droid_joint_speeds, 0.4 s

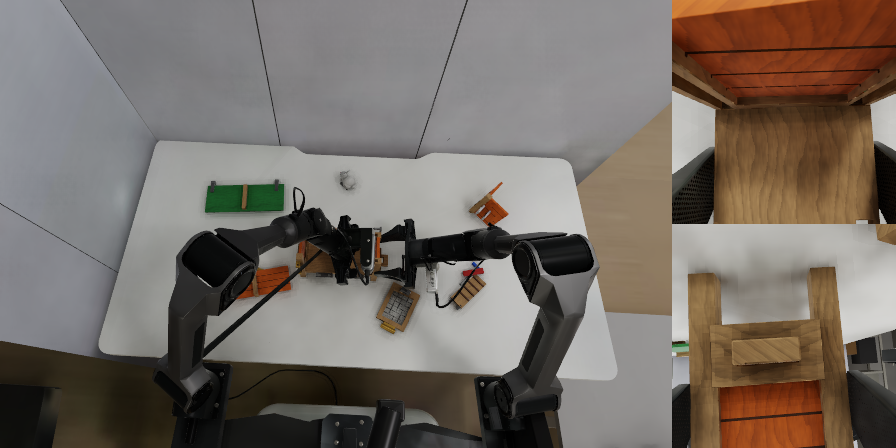R joints 9 119 -49 88 56 26, 297 -65 71, 3 86 -51, -100 4 0, 80. L joints -34 120 -68 -48 33 96, 299 -13 47, -1 -51 -86, -100 2 0, 80. Camera -32 36 968, 42 1 -91, 4 -100 1

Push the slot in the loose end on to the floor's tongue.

[-0.01, 0.02, 0.00, 0.02, 0.02, -0.03, 0.08, -0.01, 0.00, -0.01, 0.03, 0.00, -0.04, 0.08]
